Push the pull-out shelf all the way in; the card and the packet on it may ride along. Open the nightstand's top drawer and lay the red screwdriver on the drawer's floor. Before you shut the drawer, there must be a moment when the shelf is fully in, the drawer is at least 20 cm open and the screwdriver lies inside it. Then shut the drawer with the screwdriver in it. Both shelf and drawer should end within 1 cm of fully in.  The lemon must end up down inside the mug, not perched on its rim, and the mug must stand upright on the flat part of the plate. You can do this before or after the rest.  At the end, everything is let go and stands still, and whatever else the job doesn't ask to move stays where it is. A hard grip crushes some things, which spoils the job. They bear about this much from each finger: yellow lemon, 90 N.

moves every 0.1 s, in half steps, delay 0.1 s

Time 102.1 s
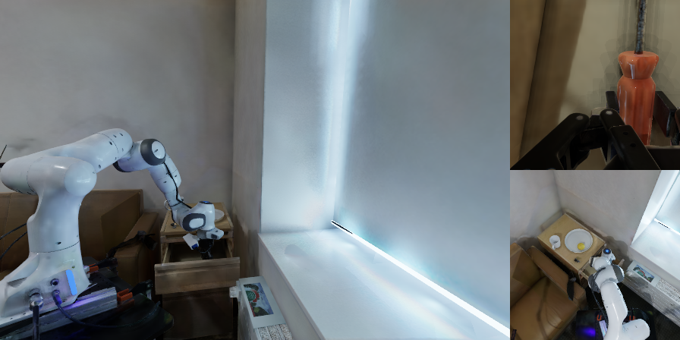C508 R440673554499600499453500588041e386524496

hold
hold
hold
hold
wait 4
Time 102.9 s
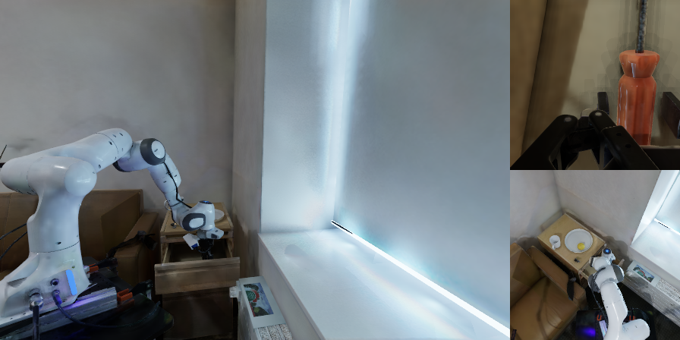C508 R441673554500600500453500588050e386524496

hold
R496504501
R498490501
R499476498
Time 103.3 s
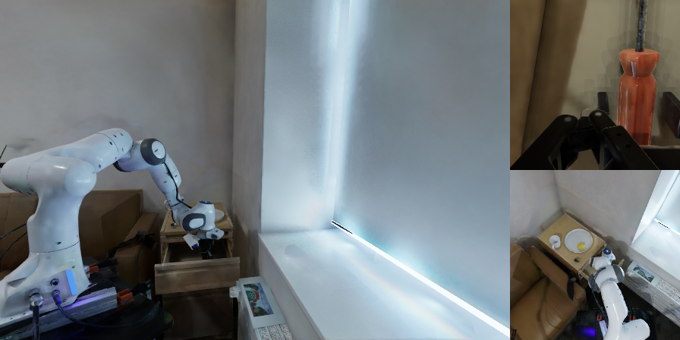C508 R441673554500600500453500588050e386524496

R499438496
R500404494
R499360488
R499330482
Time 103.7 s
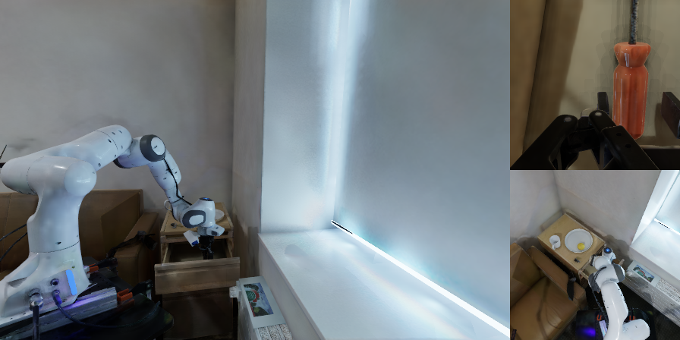C508 R442664556500600503454498589050e385516495

R492326463494490502500
R486334448492482502500
R482372420494466502500
R481406399494454502500
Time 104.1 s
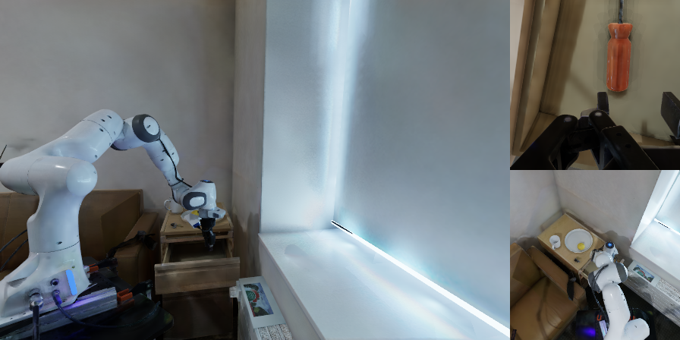C508 R443644555501600504450497587050e383501491

R483444378496438501500
R491470370500426500500e540416427
R493482369504418501500e557428420
R494486371506414500500
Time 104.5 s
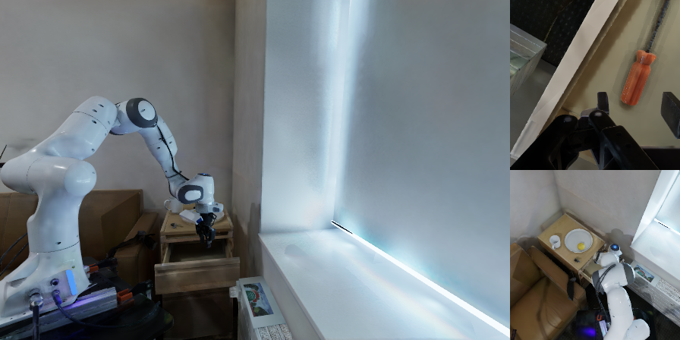C508 R441636537499600504423496564050e386487481

R496482377508414500500
R495480381508414500500
R493494396510418499500
R494508408510422499500
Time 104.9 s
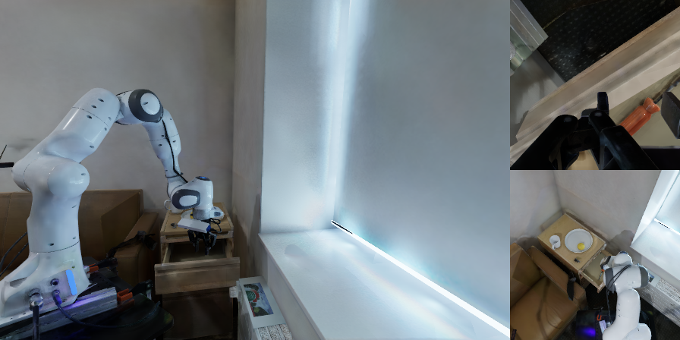C508 R441636519496600507404494526050e396481470

R496540439510432499500
R498568463510440499500
R499582490510452499500
R501592504508462500500
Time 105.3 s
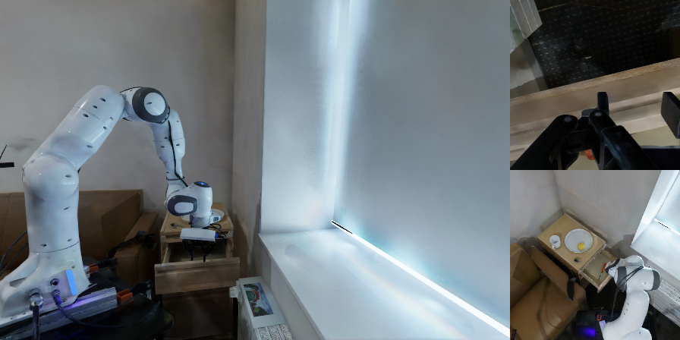C508 R439642510493599511400493495050e405482463

R506586513506472500500
R512576520506478500500
R516562521506482498500
R517550518504486499500
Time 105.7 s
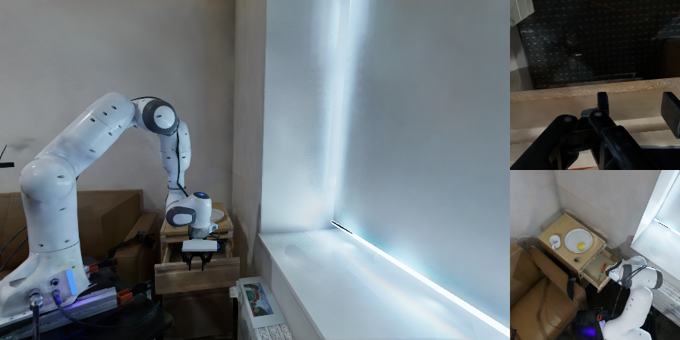C508 R437650510491599513402493483050e412488463

R518542514504490499500
R518534514502492499500
R518528512502494499500
R517522510e520526499
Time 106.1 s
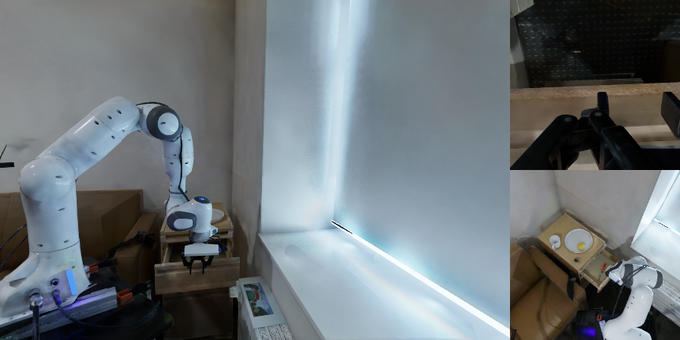C508 R438655511491599514403494478050e415492463

R515520508
R514518506
R514518505
R512516505
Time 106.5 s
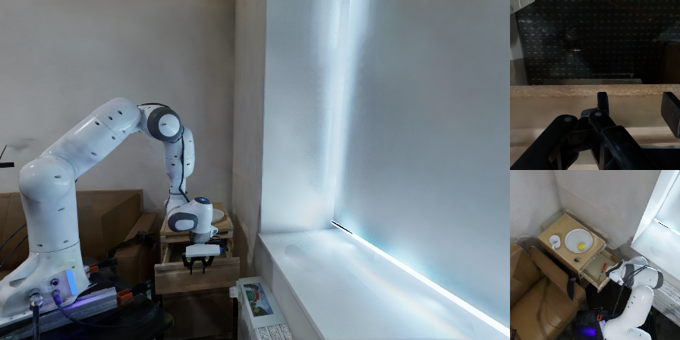C508 R438655512491599514403494476050e416493463

R510516506
R507512504
R505508503
R504502499
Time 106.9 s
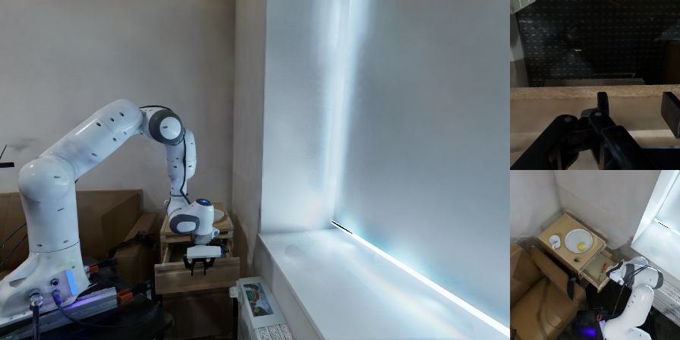C508 R439657512490598514403494477050e417495463

hold
R501496498
R501496496
R501496496
R501496496
R501496496
R499496496
R499496498
R499496498
R498496499
R494496510
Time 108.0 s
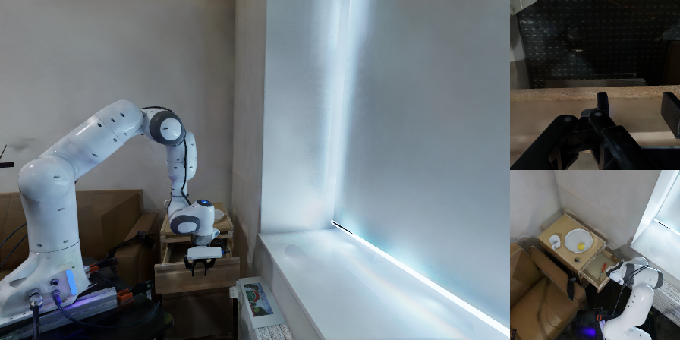C508 R440657513491599514403494477050e418495463

R492496523
R490496532
R488498541
R490500540
R490502538
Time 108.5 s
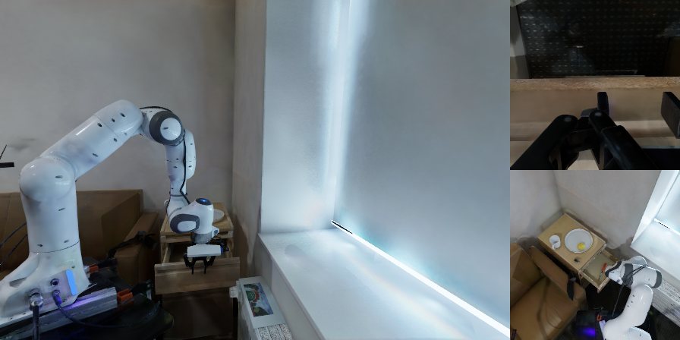C508 R439656517491599515403495477050e416495465

R491504536
R491506534
R488508547501502504500
R485508560504502505500
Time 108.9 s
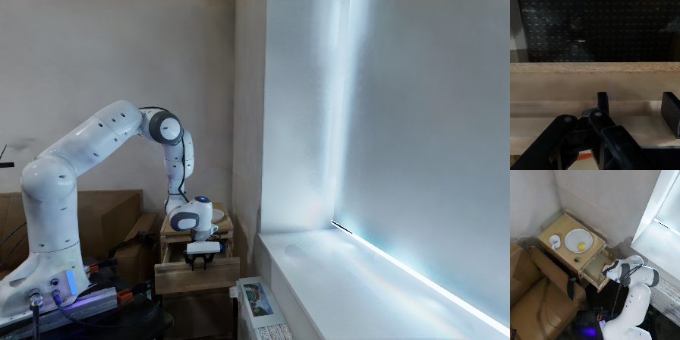C508 R438656521492599515403496477050e414496468

R477508591509500504500
R471508622513500503500
R467508644518502504500
R464506657519502503500
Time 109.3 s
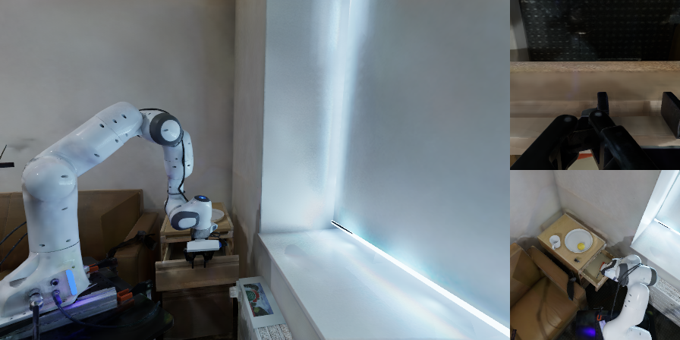C508 R436656531492598518403497477050e413498471

R463506659519502503500
R464508659521502502500
R465508655521504501500
R467508652521504501500
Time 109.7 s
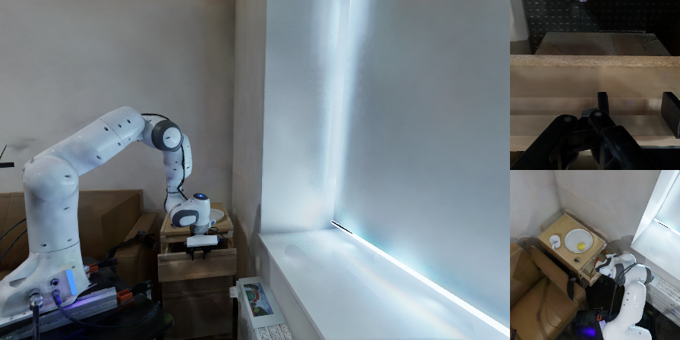C508 R431655549492596525403498476050e410502476

R470510635517504502500
R475510621515504502500
R479510605511504501500
R480510593507504502500
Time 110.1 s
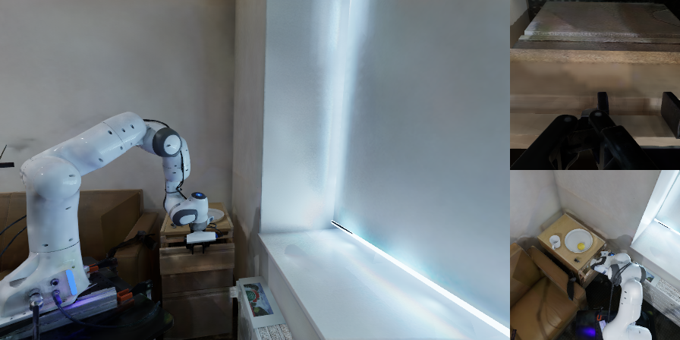C508 R428655564493595531403501476050e408507481

R484510577505504503500
R488508563
R489508553
R492508546
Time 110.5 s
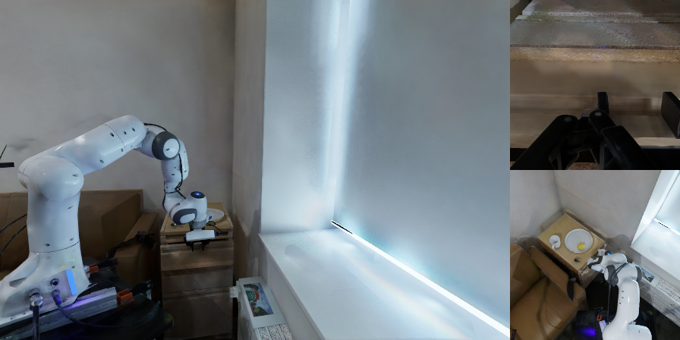C508 R426655571493594532403501477050e405510484

R493508541
R493510537
R494510533
R495510528
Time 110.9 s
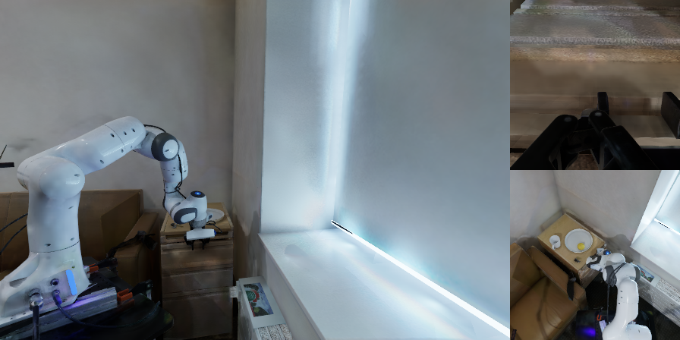C508 R426655574493594532403501477050e404511485

R496510524
R496508522
R498508509
R500506494
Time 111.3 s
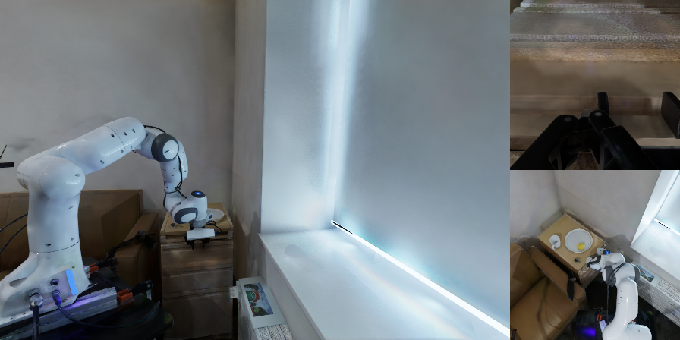C508 R426656575493594533403500478050e404512485

R502504479
R505502465
R505500459
R504500453
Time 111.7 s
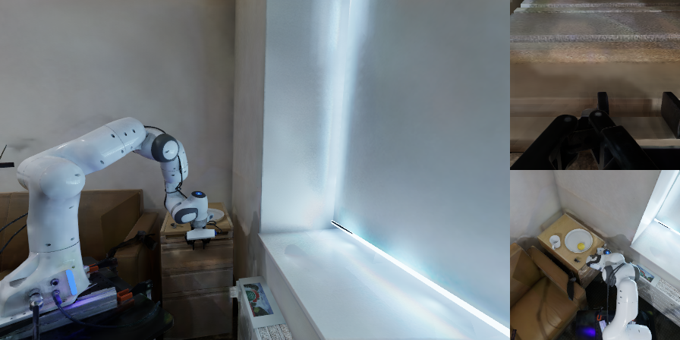C508 R427656574493594533402500479050e404512485

R499496457
R495494460
R491490467
R488490472
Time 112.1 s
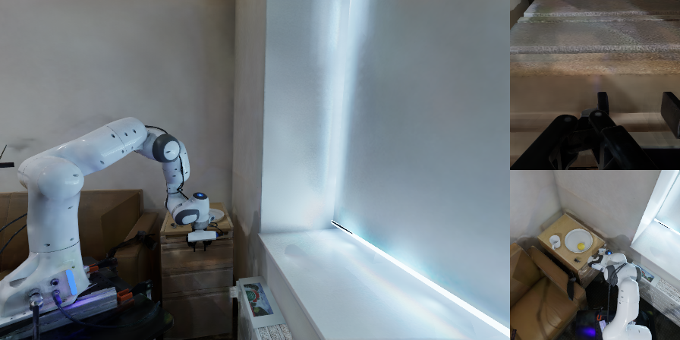C508 R428657571493594532402500479050e406512484

R489488476
R489488476
R489488476
R489490476
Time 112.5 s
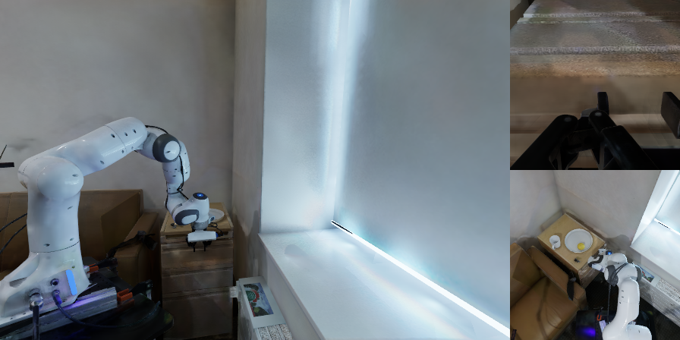C508 R428656571493594533402500479050e406511483

R490492478
R491496482
R494498487
R496500495
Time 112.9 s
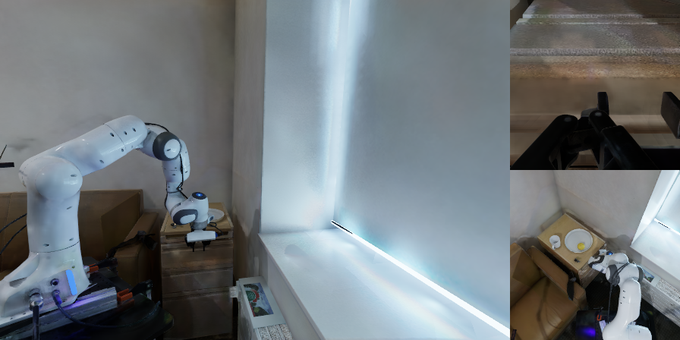C508 R427655568492594533403500477050e407510482

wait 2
R501502504
R501502504
R501502504
R501502504
R501502504
R501502504
R501502504
R501502504
R502488501
R503474497
R502438493
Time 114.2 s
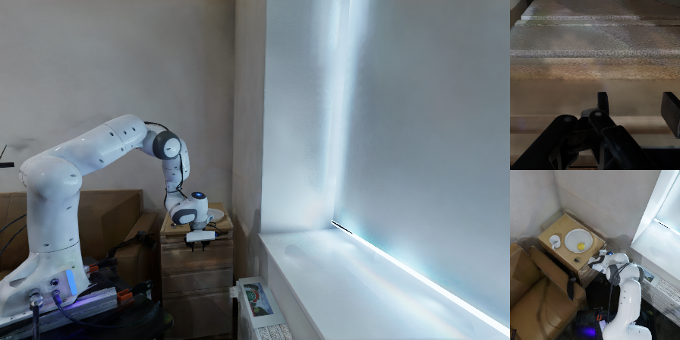C508 R427654568492594533403500477050e407507481

R500404485
R485362483
R468332482
R450314485495500505500
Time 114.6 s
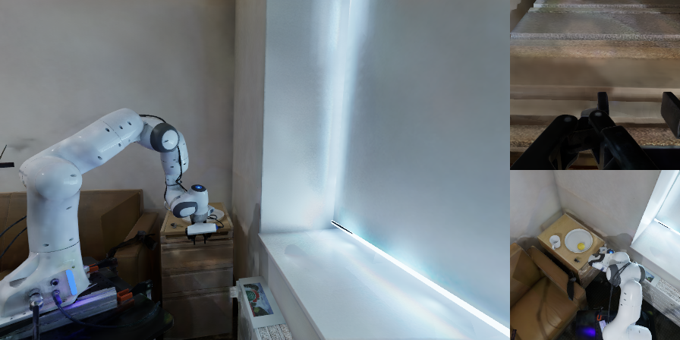C508 R428640570494593536403503477050e403498478

R439308488493502506500
R430322502495506505500
R428340511495510505500
R426376535499518504494
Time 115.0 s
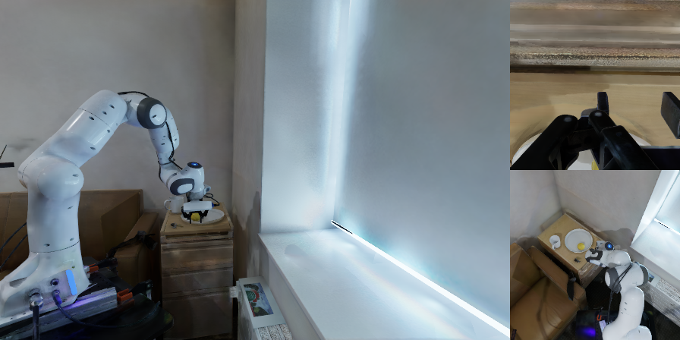C508 R420612575493592538402502478050e393481472

R424404556503524503494
R420440586508534506495
R418466611512540505500
R422482639518546505500
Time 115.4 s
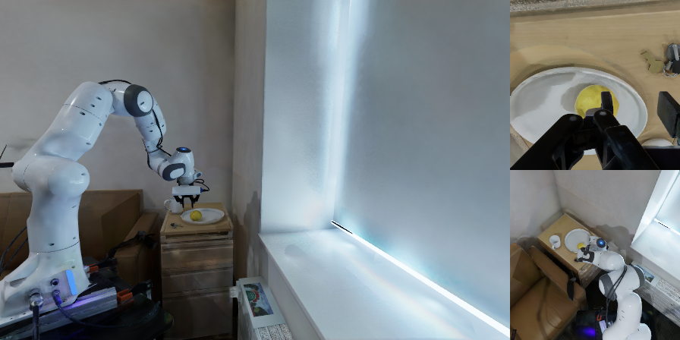C508 R407598587496590543400500491044e381476473

R425492659520548505500
R426500671522548504500
R430506679523550502500
R436506675523546502500
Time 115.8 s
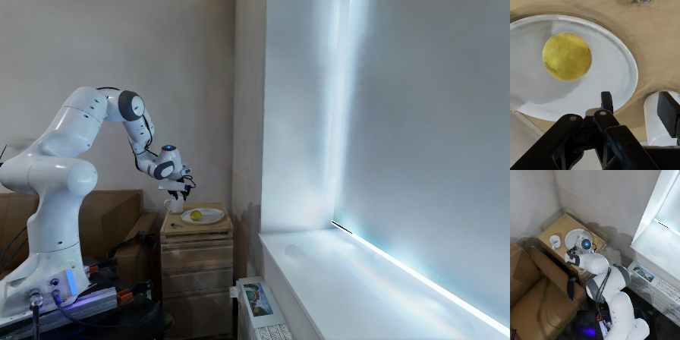C508 R393594608505585552401497515044e368482482

R440506670523544500500e392626583
R453506647520536499500
R466508625516530498500
R481510598512522497500
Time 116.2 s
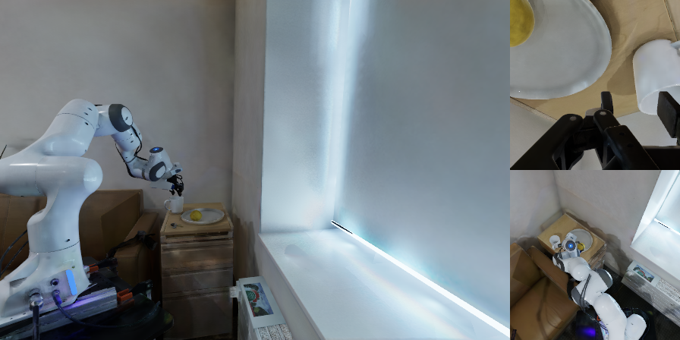C508 R383593626513580558405492532044e355493490

R490512579507518496500
R495512559503514497500
R497510549501510498500
R495510536499508498500
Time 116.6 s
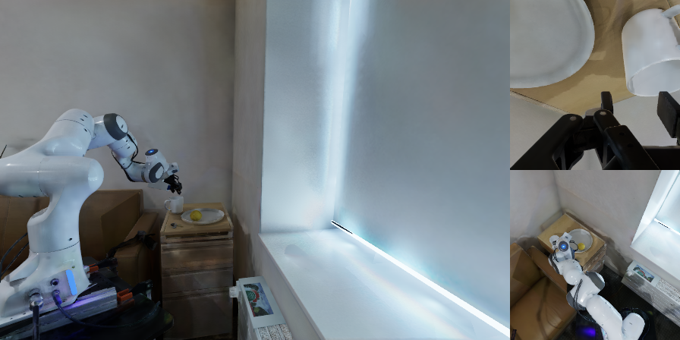C508 R380593637519576562409490540044e348503495

R496512530499506498500
R499512521
R500514515
R503514510495502497500
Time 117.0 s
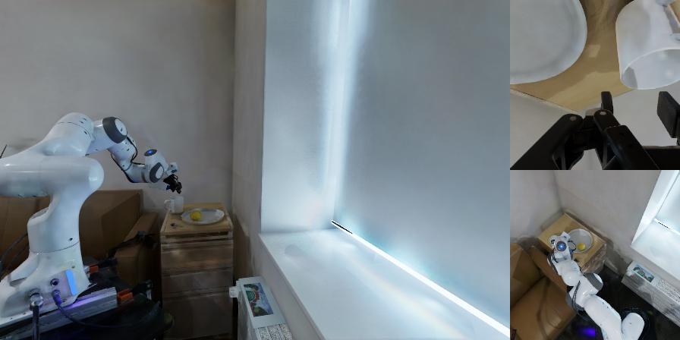C508 R379592640520575563409490541044e347507496

R502514508493502498500
R502514506494502500500
R501514504496502499500
R501512504
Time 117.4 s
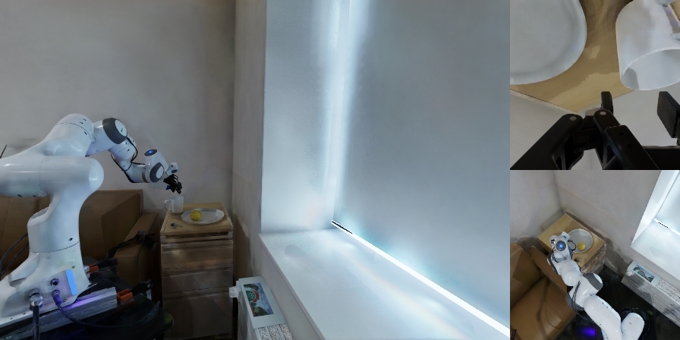C508 R379593640520576562410490542044e347508496

R503510503
R502506501
hold
hold
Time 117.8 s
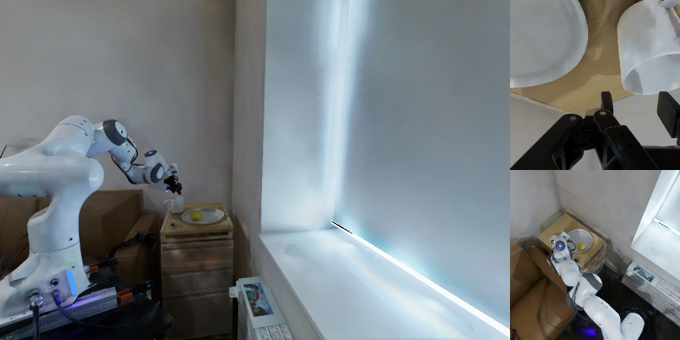C508 R379595641521576561410491542044e347509496

hold
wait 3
R500508508500502500500
R502516516502504499500
R505536534504506499500
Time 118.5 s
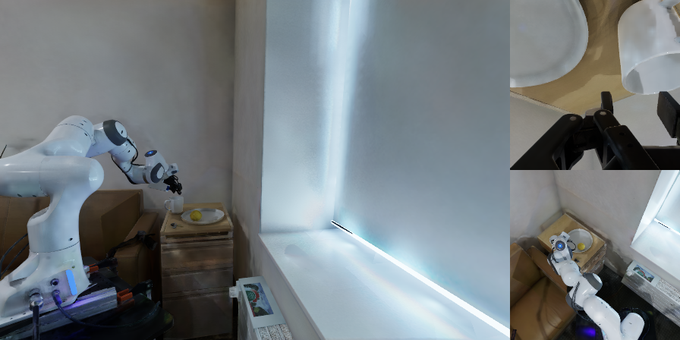C508 R379595641521576561410491543044e347511497

R507554548506508498500
R506564552506506498500
R504568553508504498500
R505560548506502498500
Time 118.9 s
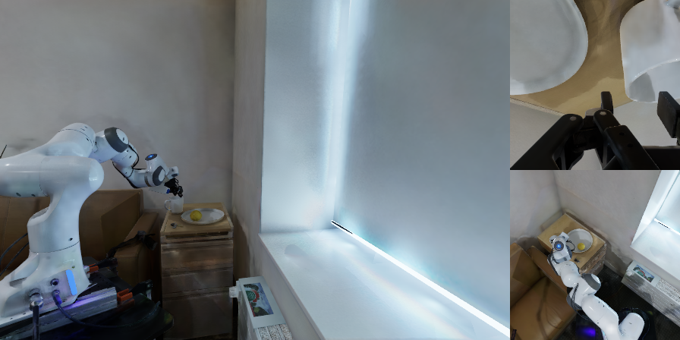C508 R380602646524576561412491546044e348521499

R508550544506502498500
R508536537
R508526531
R507518525
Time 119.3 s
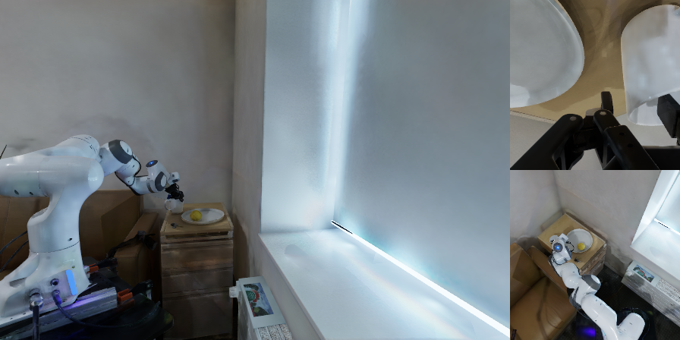C508 R381609650525575561412491547044e350532501

R506514521
R505508517
R506504513
R505502509502498501460
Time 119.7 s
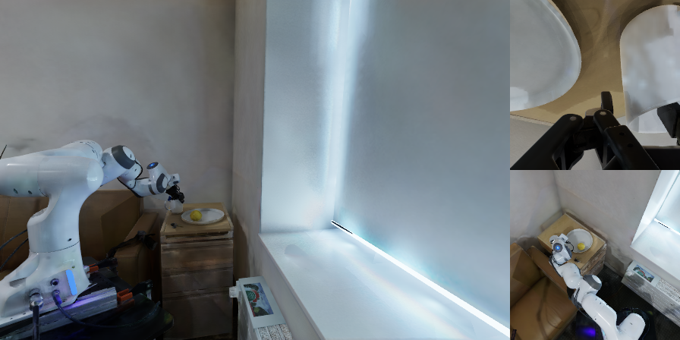C508 R381611651525575562412491547044e353536501

R506500507502498501460
R505500505502500501460
R505500505502500501469
R504502505502500501479
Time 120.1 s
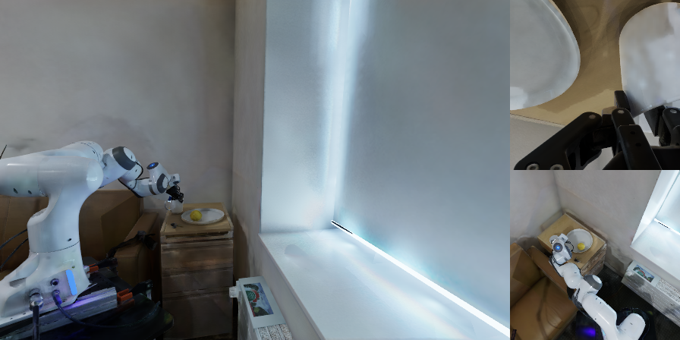C508 R381611652525574562412490547011e353537501

R501502504501498502489
R501504502501498502492
R500504500501500502492
R498504499500500500492
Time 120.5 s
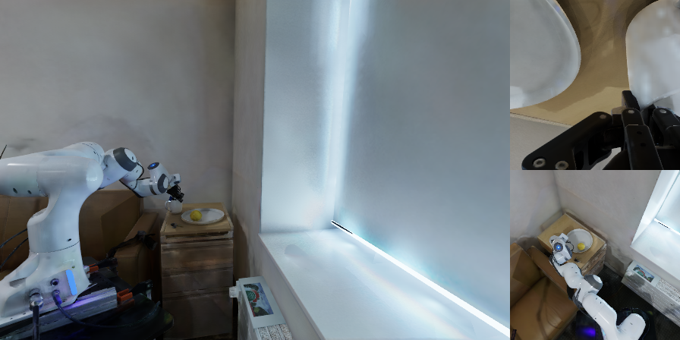C508 R382611652525574562412490547008e354538501

R498504499
R498504499
R498504499
R498504499
R496500495
R497496488
R497496488
R497496488
R497496488
R497496488
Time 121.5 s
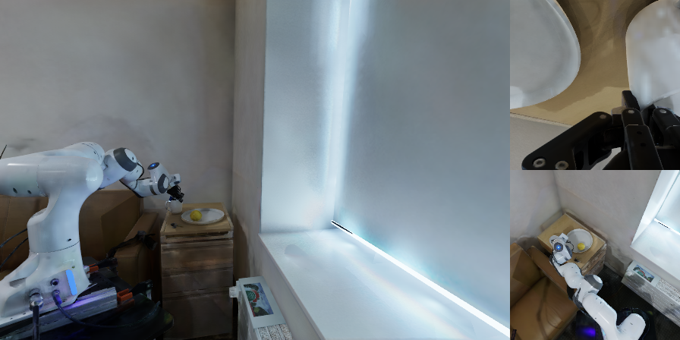C508 R381610652525574563412490547008e354538501

R499496488
R505498488
R513498488
R518498491
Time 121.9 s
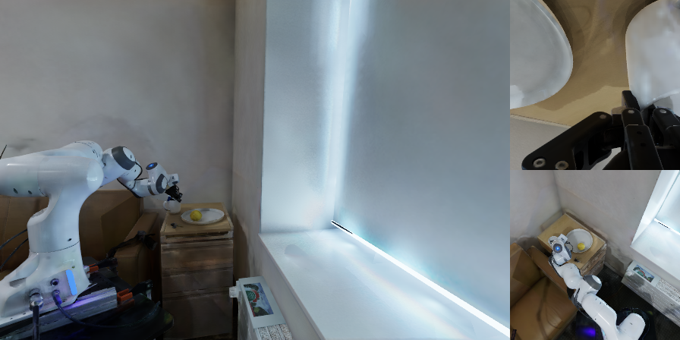C508 R379610652524574563412490546008e352536501

R515498496
R510498499
hold
hold
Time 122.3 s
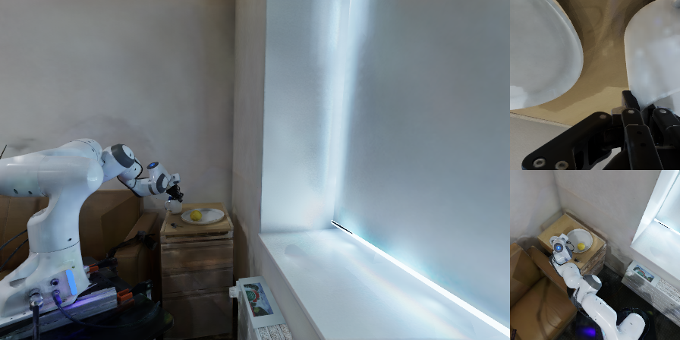C508 R381610651525574562412490547008e352535501

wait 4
R499486502
R499474502
R504446499
R507422496
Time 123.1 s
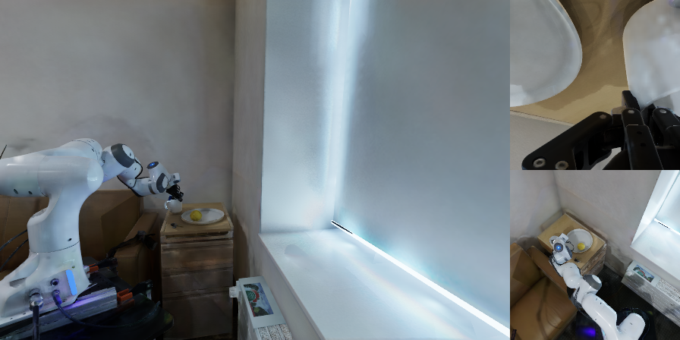C508 R381607651525574563412490547008e352532501

R533424483496508501492
R552436469493514504492
R587466454489524505492
R612490440486530504492
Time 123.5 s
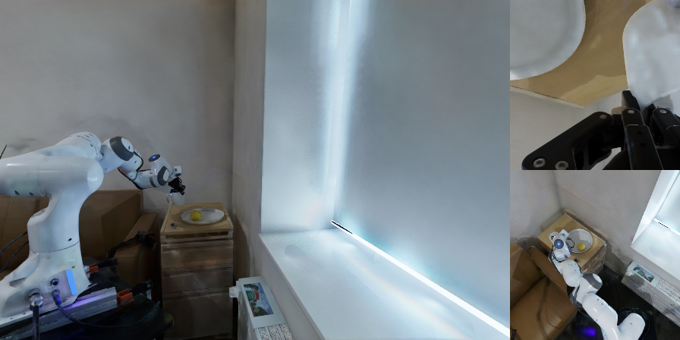C508 R387596651526573563414488550008e352526500

R634504435486536504492
R642508434486538504492
R642506436487540506492
R639504439487540506492
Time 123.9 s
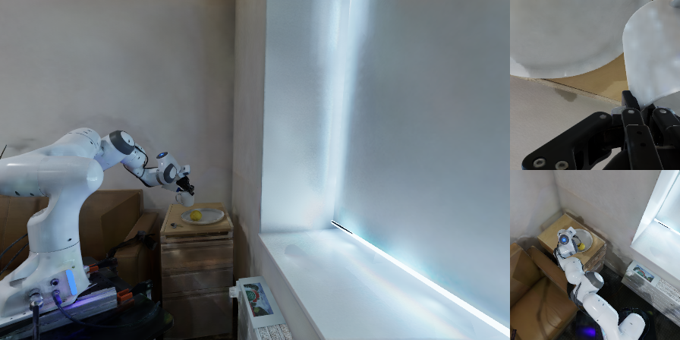C508 R407597643535577554423491563008e355521500

R617510450489536505492
R594518458491532505492
R561532471495524504492
R539544483497518503492
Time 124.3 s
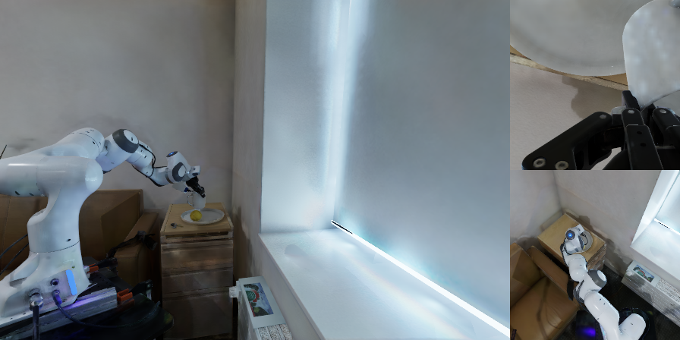C508 R423599636540580545433492574008e359522500

R521550492498512501492
R514552498498510501492
R509542504499506498492
R509532510
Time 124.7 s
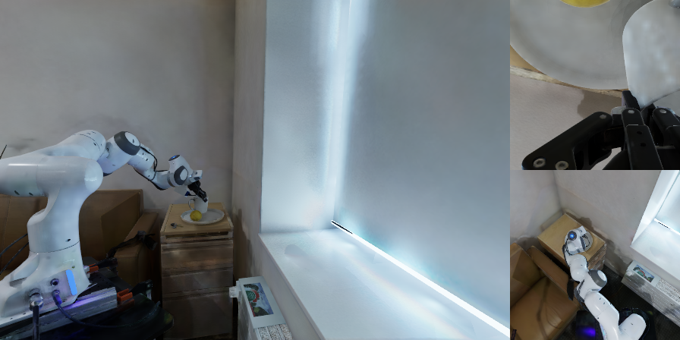C508 R425606633540581543435493576008e360524501

R509522512
R510516514504506499492
R511510516504506499492
R510506514504504499492
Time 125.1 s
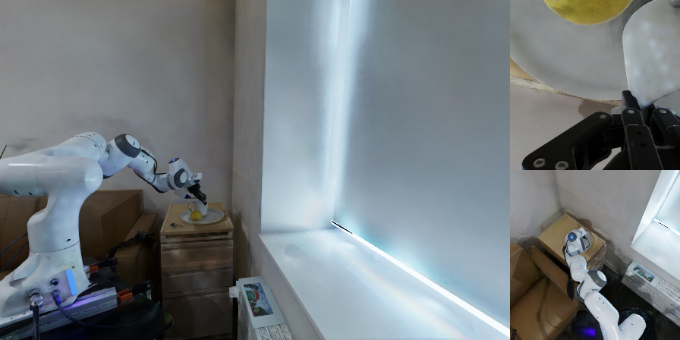C508 R425609633540581542435493576008e360526501

R510506514
R509506512
R509506512
R509506512
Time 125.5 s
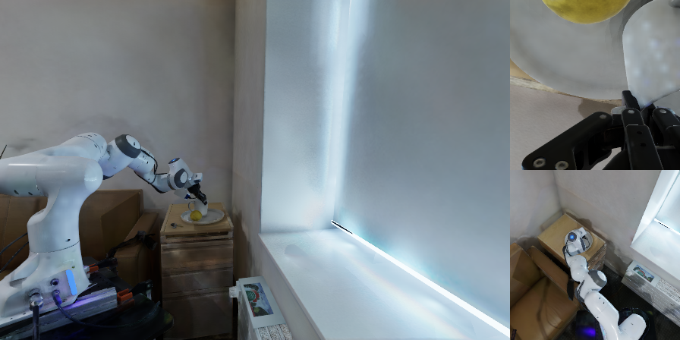C508 R425609634540581542435492576008e360527501

R509506510
R506506507
R503504503
R500504500
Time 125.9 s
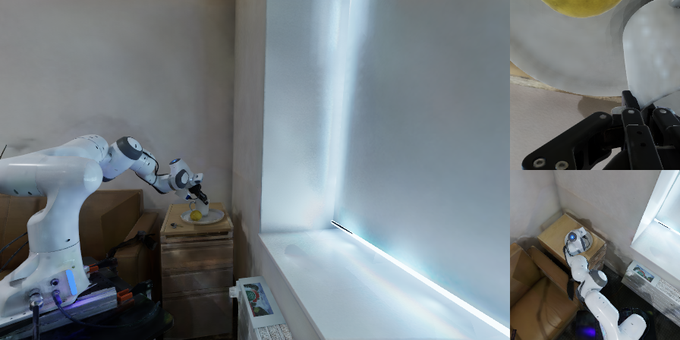C508 R426609635541580544436491577008e362529501

R497504497
R498504494
R498504494
R498504494
